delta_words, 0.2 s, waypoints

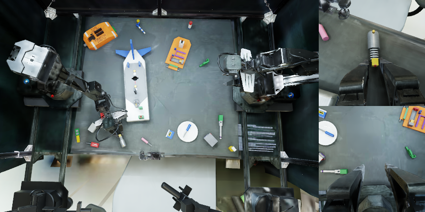R 255 717 237, -47 89 1, 2 0 100, 33. L -192 946 34, 30 59 -75, -92 -3 -40, 15. Camera 963, 0 98 18, 100 0 0

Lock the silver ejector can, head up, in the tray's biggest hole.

R right 0 tipaway 0 open 1 L tipaway 0 close 15
